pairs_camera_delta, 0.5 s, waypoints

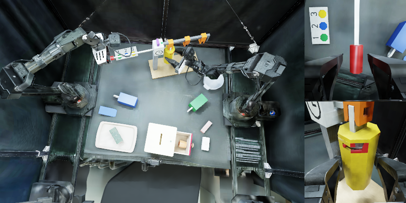R 94 -261 1005, -83 -48 27, 54 -81 21, 52. L -218 -220 919, 28 19 94, 22 94 -26, 39. Camera 1054, 0 -27 -96

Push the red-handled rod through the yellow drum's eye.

R: position x=-1 y=+0 z=-2 rotation rx=+0.1 ry=-0.4 rz=+0.1 grip=-41 | L: position x=+0 y=+0 z=+0 rotation rx=+0.0 ry=+0.1 rz=+0.1 grip=-39
